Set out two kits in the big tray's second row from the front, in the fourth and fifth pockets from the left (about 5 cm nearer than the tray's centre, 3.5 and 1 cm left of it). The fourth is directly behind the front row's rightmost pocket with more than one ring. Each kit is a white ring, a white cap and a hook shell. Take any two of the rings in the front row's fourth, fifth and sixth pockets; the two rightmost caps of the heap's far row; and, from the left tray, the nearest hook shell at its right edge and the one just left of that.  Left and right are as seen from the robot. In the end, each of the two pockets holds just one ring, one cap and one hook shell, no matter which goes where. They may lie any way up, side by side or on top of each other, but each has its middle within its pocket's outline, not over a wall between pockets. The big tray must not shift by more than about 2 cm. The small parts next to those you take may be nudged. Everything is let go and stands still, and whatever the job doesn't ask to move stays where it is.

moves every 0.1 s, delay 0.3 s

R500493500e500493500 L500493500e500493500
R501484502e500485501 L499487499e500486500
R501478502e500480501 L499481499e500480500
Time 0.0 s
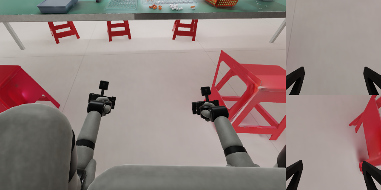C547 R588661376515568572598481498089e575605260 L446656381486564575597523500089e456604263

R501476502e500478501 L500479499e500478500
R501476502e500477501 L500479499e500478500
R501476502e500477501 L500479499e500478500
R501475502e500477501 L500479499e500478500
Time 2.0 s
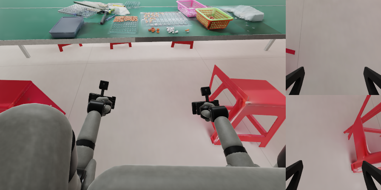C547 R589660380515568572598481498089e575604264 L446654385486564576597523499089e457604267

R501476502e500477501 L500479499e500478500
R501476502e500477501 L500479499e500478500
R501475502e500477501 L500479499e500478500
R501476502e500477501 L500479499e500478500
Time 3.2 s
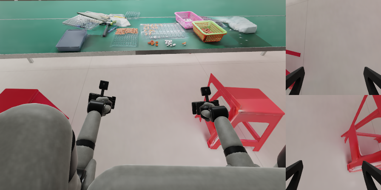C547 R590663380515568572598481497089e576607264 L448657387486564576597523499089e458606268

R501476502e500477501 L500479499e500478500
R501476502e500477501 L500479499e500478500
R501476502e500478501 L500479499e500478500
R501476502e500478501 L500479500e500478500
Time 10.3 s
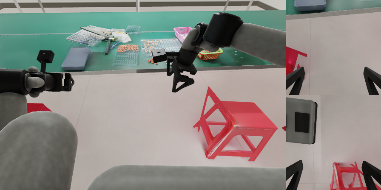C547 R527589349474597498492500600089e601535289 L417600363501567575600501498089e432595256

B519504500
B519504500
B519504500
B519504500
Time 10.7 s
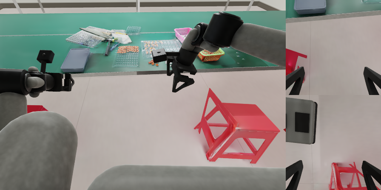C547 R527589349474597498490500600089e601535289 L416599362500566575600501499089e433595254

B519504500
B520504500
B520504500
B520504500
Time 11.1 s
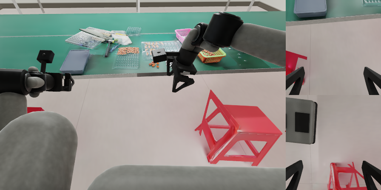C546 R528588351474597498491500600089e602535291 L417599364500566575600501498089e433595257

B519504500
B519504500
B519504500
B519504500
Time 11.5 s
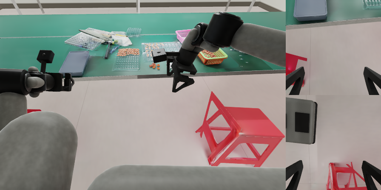C547 R526590351474597498491500600089e601537291 L416601364500566575600501498089e432597256

B519504500
B519504500
B519504500
B519504500
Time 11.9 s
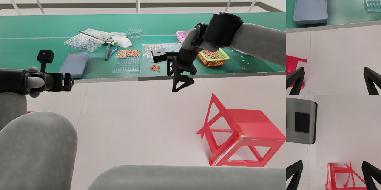C547 R529587350474597498492500600089e603533289 L419597363501566575600501498089e435593256

B520504500
B520504500
B520504500
B519504500
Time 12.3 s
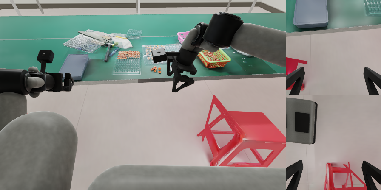C547 R525588351474597498493500600089e598535290 L415599367502566575600501496089e429595259

B519504500
B519504500
B519504500
B519504500
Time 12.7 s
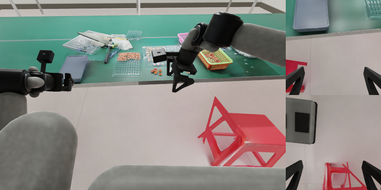C547 R528592350474597498492500600089e602539289 L418603364501566575600501497089e433599257

B519504500
B519504500
B519504500
B519504500
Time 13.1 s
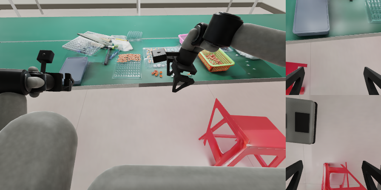C547 R527588348474597498492500600089e601535287 L417599362501566575600501498089e432594254

B520504500
B520505500
B520505500
B519504500
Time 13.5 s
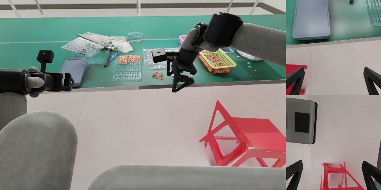C547 R527589350474597498490500600089e602536291 L417600363500566575600501499089e434596256

B519504500
B519504500
B519504500
B519504500
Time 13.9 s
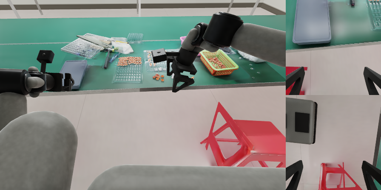C547 R528588350474597498490500599089e603535291 L418599363500566575600501499089e435595256

B519504500
B519504500
B519504500
B519504500
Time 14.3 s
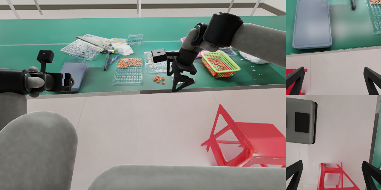C546 R533591351474597498492500600089e607537290 L423601365501566575600501498089e438597257

B520504500
B520504500
B520504500
B519504500
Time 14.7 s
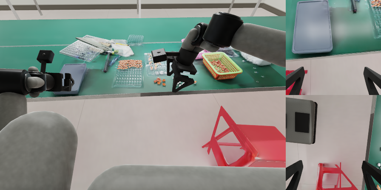C547 R527590346474597498491500600089e601537286 L416601359500566575600501499089e433597252

B519504500
B519504500
B519504500
B519504500
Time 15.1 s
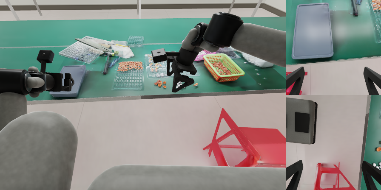C547 R526589349474597498491500600089e600536288 L416600362501566575600501498089e432596255

B519504500
B519504500
B519504500
B520504500
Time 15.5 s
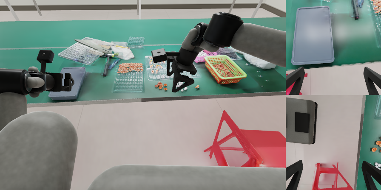C547 R528589350474597498491500600089e602536289 L418600363501566575600501498089e434596256

B520504500
B520504500
B519504500
B519504500
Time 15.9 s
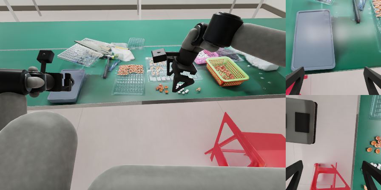C547 R526586347474597498492500600089e600533286 L416597361501566575600501498089e432593254

B519504500
B519504500
B519504500
B519504500
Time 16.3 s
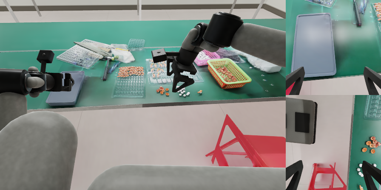C547 R527590349474597498492500600089e600537288 L416601363501566575600501497089e431596256

B519504500
B520504500
B520504500
B520504500
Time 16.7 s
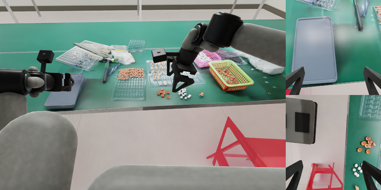C547 R524589349474597498491500600089e599536288 L414600362501566575600501498089e430596255

B519504500
B519504500
B519504500
B519504500
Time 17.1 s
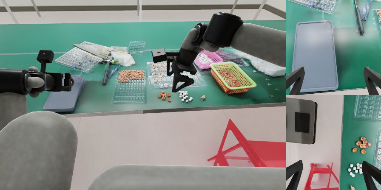C547 R526585350474597498491500600089e600532290 L416596364501566575600501498089e431592256

B519504500
B519504500
B519504500
B519504500
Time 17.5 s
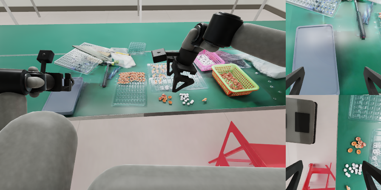C547 R528585346474597498492500600089e601532285 L418596361501566575600501497089e432591254

B520504500
B520504500
B520504500
B519504500
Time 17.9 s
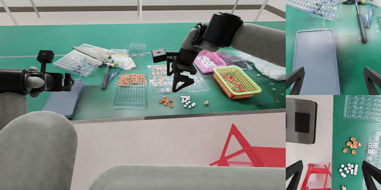C547 R524591352474597498491500600089e598537292 L413602364500566575600501499089e430597257

B519505500
B519505500
B519504500
B519504500
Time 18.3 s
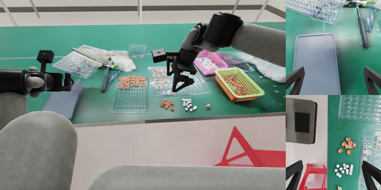C547 R527590350474597498490500600089e601537290 L416601362500566575600501499089e433597255

B519504500
B519504500
B519504500
B520504500
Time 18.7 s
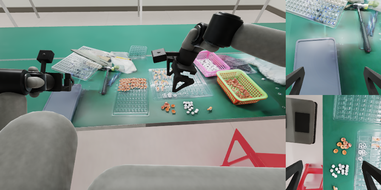C547 R528590350474597498491500600089e602537290 L417601364501566575600501498089e433597257

B520504500
B520504500
B519504500
B519504500
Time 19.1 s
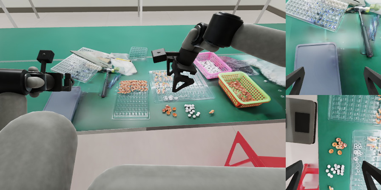C546 R529589349474597498491500600089e603535289 L418599362500566575600501499089e434595255

B519504500
B519504500
B519504500
B519504500
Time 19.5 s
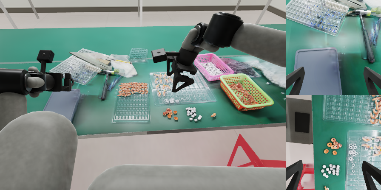C547 R528589353474597498491500600089e602536293 L418600366500566575600501498089e434595259

B519504500
B519504500
B520504500
B520504500
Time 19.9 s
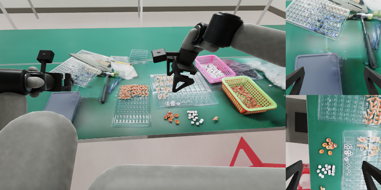C547 R528588347474597498491500600089e603535287 L418599360501566575600501498089e434595253

B520504500
B519504500
B514503500
B509503500
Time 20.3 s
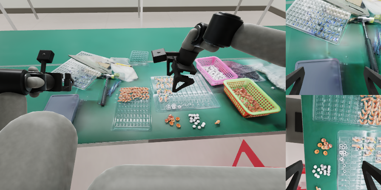C547 R529588351474597497490500599089e604535292 L418599363500566575600501499089e435595256

B505502500
hold
hold
hold
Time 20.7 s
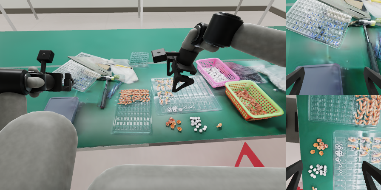C547 R525588350474597498492500600089e599535289 L415599364501566575600501497089e430594257

hold
R505499502500500499460
R510498504500500498460
R521530507500500495460
R530560511500500493465
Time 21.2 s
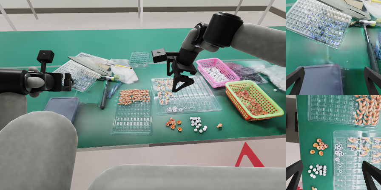C547 R525588349474597498492500600075e599535288 L415599364501566575600501497089e430594257

R539562510498501492481
R542541510499501491494
R541522517503500491500
R542522517502500491500
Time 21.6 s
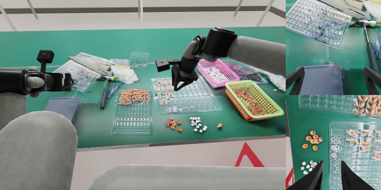C547 R535606352482598496491503600018e599538288 L415599364501566575600501497089e430594257

R540529513500501492500
R536534509500501493500
R524540505500500495500
R515544503500500496500
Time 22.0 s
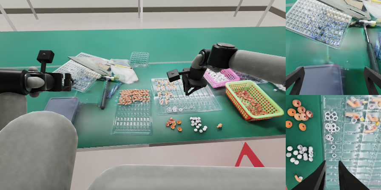C547 R551614360494600500491500600018e600541287 L415599364501566575600501497089e430594257

R504534500
R497522498
R497510500
R499506501
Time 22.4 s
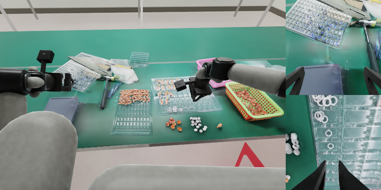C547 R560630361501600499493501600018e599546287 L415599364501566575600501497089e430594257

R500504500
R500502500
hold
hold
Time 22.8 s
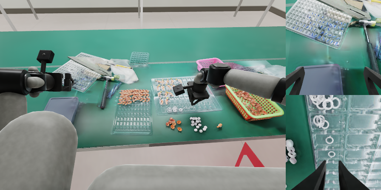C547 R559632361500600499492501600019e598548287 L415599364501566575600501497089e430594257

R499505501
R500509500
R499512498
R499512499
R499510500
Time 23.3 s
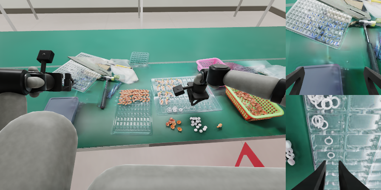C547 R560634361501600500492500600019e598550287 L415599364501566575600501497089e430594257

R499507500
R499503500
R499502500
R499502500
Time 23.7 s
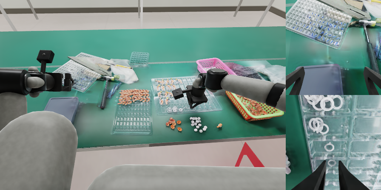C547 R560638361501600499492501600019e597552287 L415599364501566575600501497089e430594257

R499502501
R499502500
R499503500
R499503500500500501491
R500502500500500501491
R500503499500500500493
R500503498
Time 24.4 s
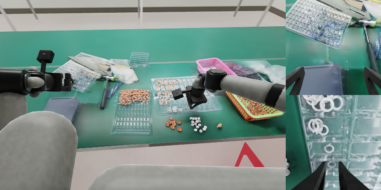C547 R559638361501600499492501600018e597552288 L415599364501566575600501497089e430594257

R500502499
hold
R500497499
R501492500
R495478506
R491467512
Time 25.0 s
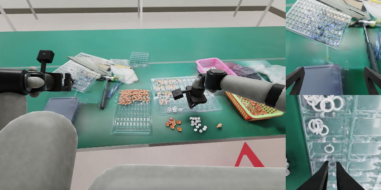C547 R559638361500600499491501600012e597551288 L415599364501566575600501497089e430594257

R485470522
R479480529
R479494524
R484501517
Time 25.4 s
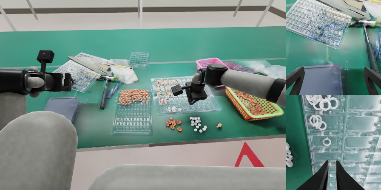C547 R558632363501600499491501600012e596550289 L415599364501566575600501497089e430594257

R491506508
R496509503
R499509499
R500507500
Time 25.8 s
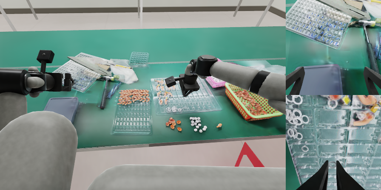C547 R551630373501600500491500600012e589551295 L415599364501566575600501497089e430594257

R500501502
R499499502
R499498502
R499498502
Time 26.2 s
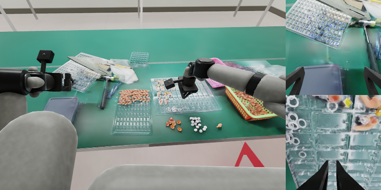C547 R551633372501600499491501600012e588553295 L415599364501566575600501497089e430594257

R499498502
R500498501
hold
hold
R499502501
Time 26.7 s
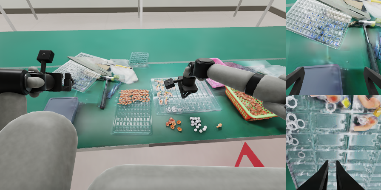C547 R551633373500600499492501600012e587553296 L415599364501566575600501497089e430594257

R498506502
R497509501
R498509499
R499506499
R500504500
R499502500500500500508
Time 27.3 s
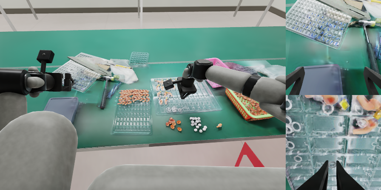C547 R550635373500600499492501600012e586554296 L415599364501566575600501497089e430594257

R499500500500500500508
R500499500500500500506
hold
hold
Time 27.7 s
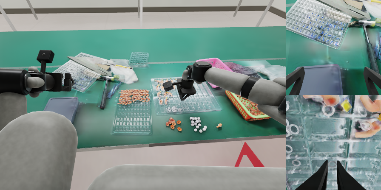C547 R550637373500600499492501600018e586555296 L415599364501566575600501497089e430594257

hold
R500494500
R500489500
R501480492
R502471486
R507477475
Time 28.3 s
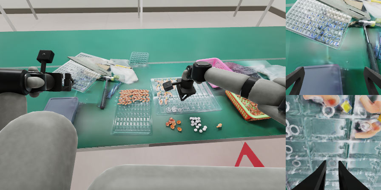C547 R549636373500600500491500600018e587554295 L415599364501566575600501497089e430594257

R510488466
R509500468
R509507476
R506511487
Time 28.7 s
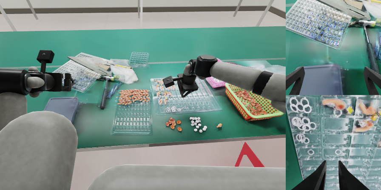C547 R548627368499600502490498599018e592550293 L415599364501566575600501497089e430594257

R503515491
R501513495
R501510496
R499505496
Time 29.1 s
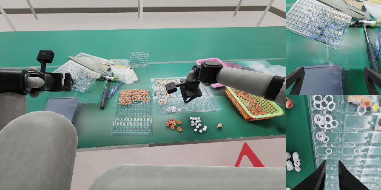C547 R551629361500600501491499600018e596549289 L415599364501566575600501497089e430594257

R499503497
R500502497
R500502497
R500502497
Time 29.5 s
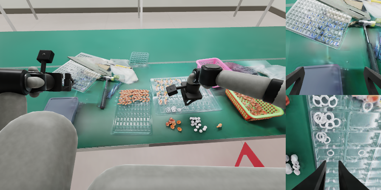C547 R552631360500600500492500600018e596550289 L415599364501566575600501497089e430594257

R500502497
R500501498
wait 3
R499504499
R498509498
R498512498
R499512499
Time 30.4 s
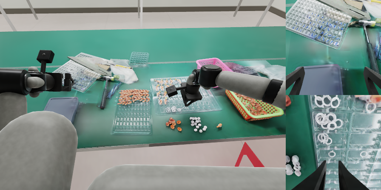C547 R552632360500600500492500600018e596551289 L415599364501566575600501497089e430594257

R500509500
R499506500
R498503500
R499501501
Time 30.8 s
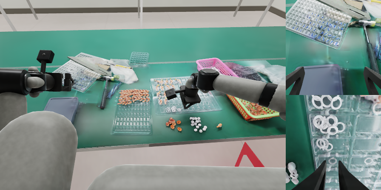C547 R552637359501600499492501600018e595553289 L415599364501566575600501497089e430594257

R499501501
hold
R499501501
R499501501
R499501500500500501491
R499501500500500501491
R500501500500500500493
R500502500
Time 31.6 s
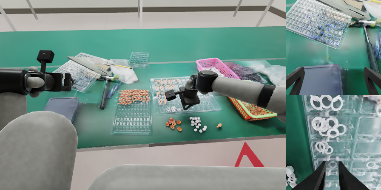C547 R551638359501600499492501600017e594554289 L415599364501566575600501497089e430594257

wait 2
R500496500
R500491500
R495478507
R490466514
R485469525
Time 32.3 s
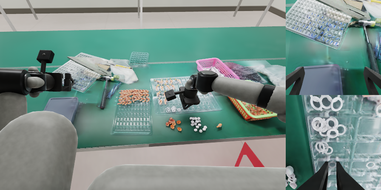C547 R551638359500600500492500600012e594553290 L415599364501566575600501497089e430594257

R478478531
R480492526
R482499519
R490505510
